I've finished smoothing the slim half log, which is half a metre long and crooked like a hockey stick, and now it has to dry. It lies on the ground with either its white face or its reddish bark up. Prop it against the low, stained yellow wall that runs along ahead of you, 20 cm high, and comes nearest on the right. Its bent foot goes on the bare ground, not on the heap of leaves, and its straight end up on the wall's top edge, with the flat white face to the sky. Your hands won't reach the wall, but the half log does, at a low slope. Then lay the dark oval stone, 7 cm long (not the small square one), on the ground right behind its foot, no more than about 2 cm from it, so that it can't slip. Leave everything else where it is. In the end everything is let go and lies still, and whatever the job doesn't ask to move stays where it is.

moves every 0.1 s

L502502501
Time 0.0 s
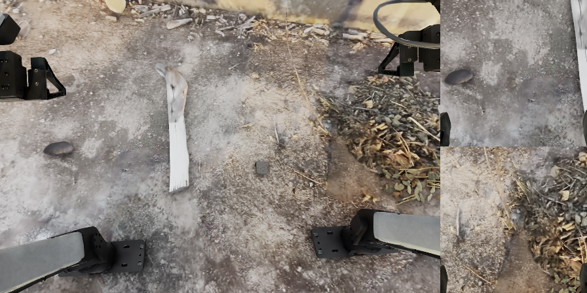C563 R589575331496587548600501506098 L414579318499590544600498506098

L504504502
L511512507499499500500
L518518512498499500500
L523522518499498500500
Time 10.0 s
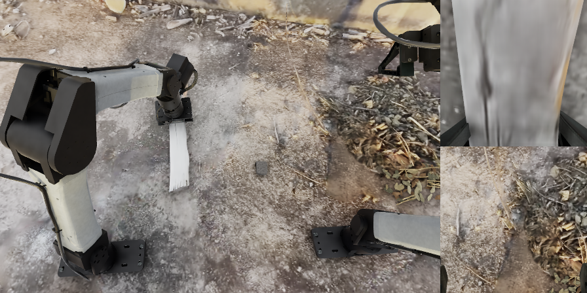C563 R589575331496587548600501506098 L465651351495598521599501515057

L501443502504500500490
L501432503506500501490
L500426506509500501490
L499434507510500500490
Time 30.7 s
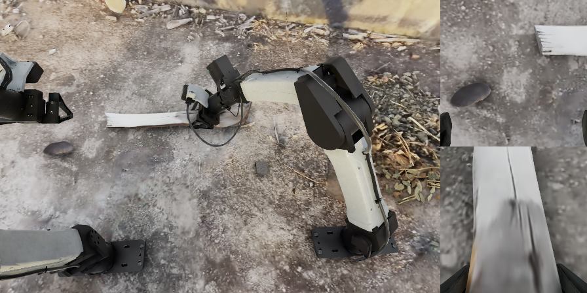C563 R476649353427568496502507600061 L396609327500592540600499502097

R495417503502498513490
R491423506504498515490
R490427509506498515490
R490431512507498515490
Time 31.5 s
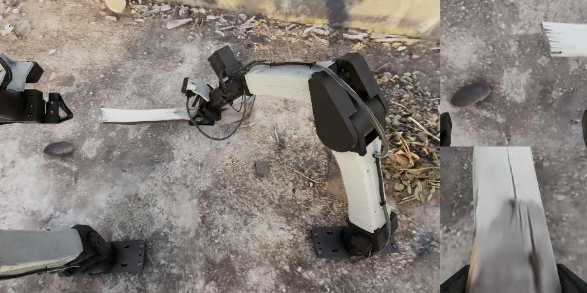C563 R477641351426567494503513599061 L396609327500592540600499502097

R489437513509497514490
R489439513509497514490
R489440513509497514490
R490441513509498514490
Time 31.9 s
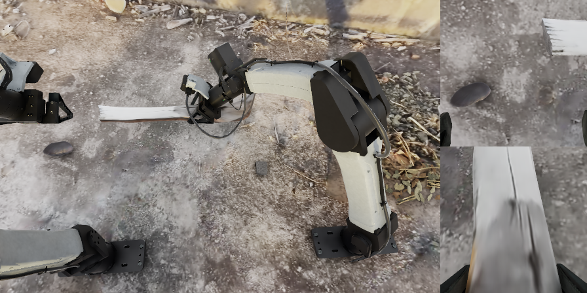C563 R476637351424565494502512599061 L396609327500592540600499502097

R491446512509498513490
R493458508507498510490
R494478504505498506490
R497498501
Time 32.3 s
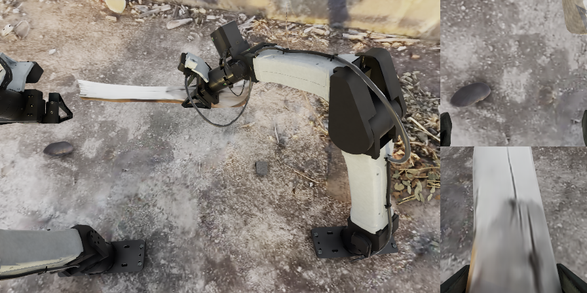C563 R474622354417556497499504600061 L396609327500592540600499502097

R500512499
R501514499498501497490
R501514499498501497490
R501513499498501497490
R502513499499501497490
R502513500499501497490
R502513500499501497490
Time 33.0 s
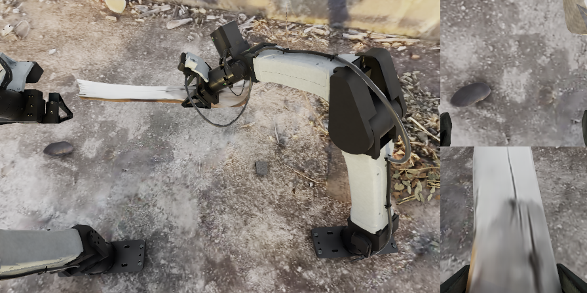C563 R474622354417556497499504600061 L396609327500592540600499502097

R502511501
R502510500
R501507500
R501503499
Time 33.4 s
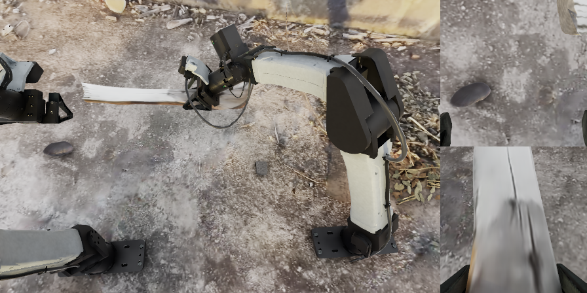C563 R474625354418558497500505600061 L396609327500592540600499502097

hold
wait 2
R501498501500501501490
R503498502
R507496508501506502490
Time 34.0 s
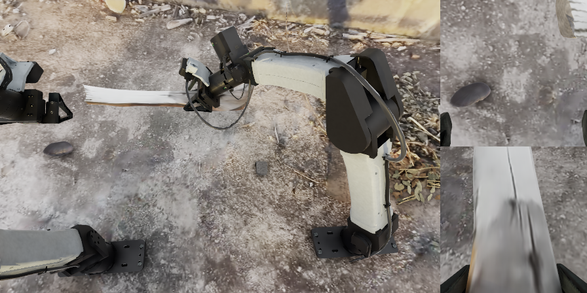C563 R475627354419559497500506600061 L396609327500592540600499502097

R510491514503510503490
R518485524504517504490
R524473534507522506490
R526458542511526509490
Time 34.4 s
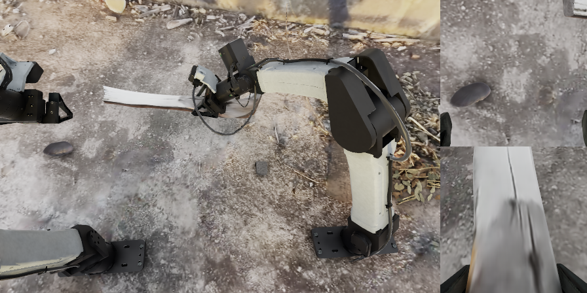C563 R481634357421561506514509599061 L396609327500592540600499502097

R525449547514527511490
R524448548515528512490
R524451548514528511490
R526455547513529510490
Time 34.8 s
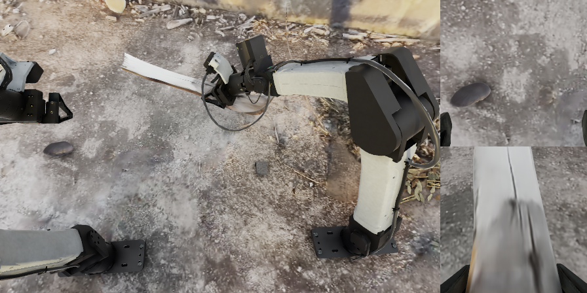C563 R490630367423557529538504592061 L396609327500592540600499502097

R527455547513530510490
R529454547514530510490
R530451548515531510490
R531448549516531511490
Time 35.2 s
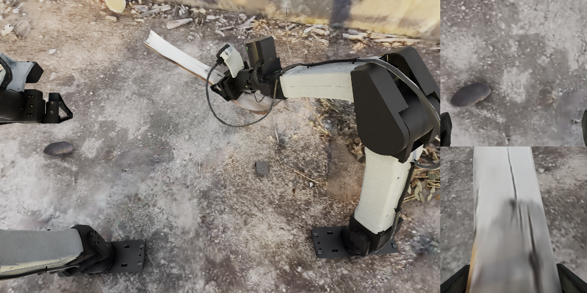C563 R499629377433555550560501580061 L396609327500592540600499502097

R533446549516531511490
R534445548517532511490
R535445548517532511490
R536445547517532510490
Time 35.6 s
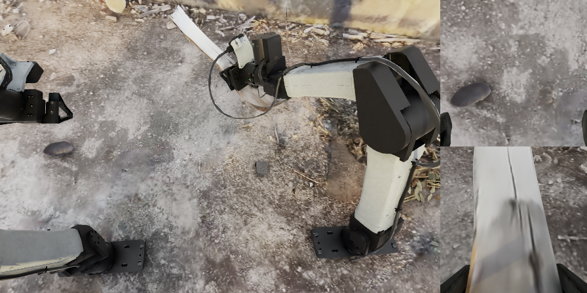C563 R508626387447550569579499562061 L396609327500592540600499502097

R537447546517532510490
R538448547517533510490
R538448549518533510490
R538448551518534510490
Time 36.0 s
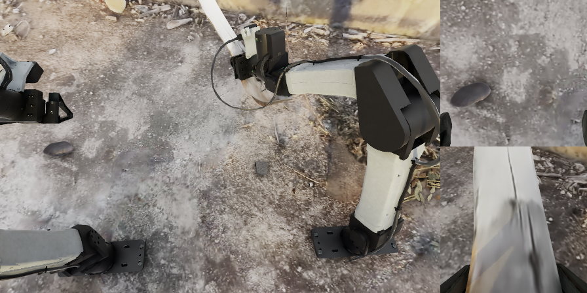C563 R517622396465544583592498540061 L396609327500592540600499502097

R539452551517534510490
R541456548516534510490
R543458546516534509490
R544459543516535509490
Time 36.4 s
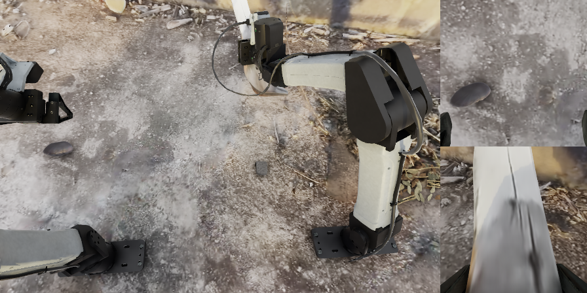C563 R525618408487537592599500514061 L396609327500592540600499502097

R545459542515535509490
R544465542514533508490
R544470542513531507490
R540479540511525506490
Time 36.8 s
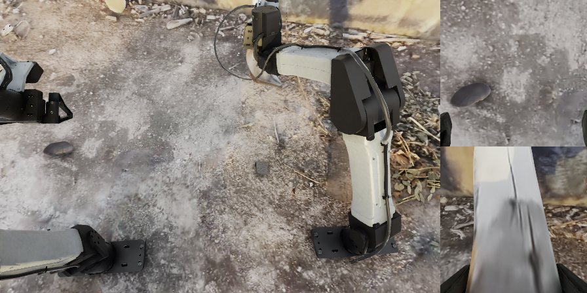C563 R534614421508529595599504490061 L396609327500592540600499502097

R535486534509520505490
R528489528508515504490
R521486520507512503490
R516482517508510503490
